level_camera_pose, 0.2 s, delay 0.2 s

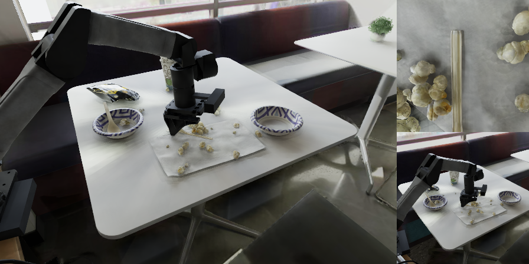R -77 427 621, 6 100 -3, -37 -1 -93, 35. Camera 443, -1 58 82, 100 2 0
R481607405506600497463499407035

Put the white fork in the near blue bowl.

R482606406507600498463501407034
